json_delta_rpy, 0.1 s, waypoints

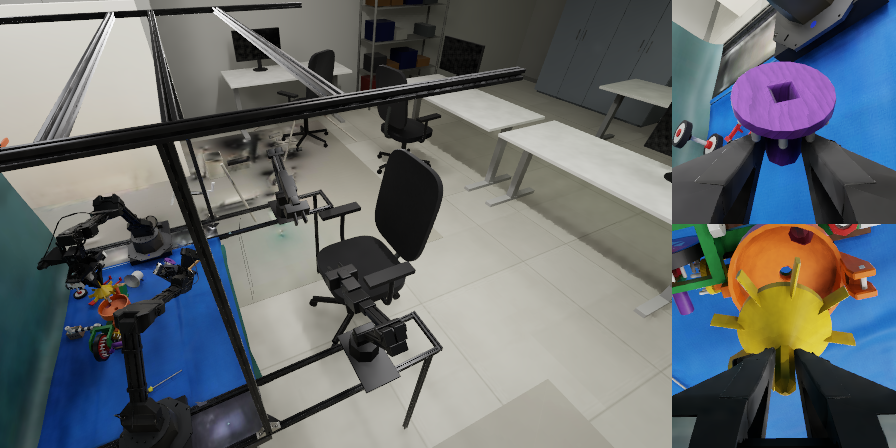R 92 1 293, 0 0 -100, -39 -92 0, 9. L -97 -127 164, 41 -87 -27, -67 -9 -74, 18. Camera -346 1033 1182, -32 -70 -63, -91 42 0

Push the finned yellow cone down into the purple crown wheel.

{"right": {"position": {"x": 0.1, "y": -2.1, "z": 1.5}, "rotation": {"roll": 0.0, "pitch": -0.3, "yaw": -0.3}, "grip": 0.00}, "left": {"position": {"x": 44.1, "y": -5.6, "z": 12.9}, "rotation": {"roll": -9.6, "pitch": 10.6, "yaw": 18.5}, "grip": 0.00}}
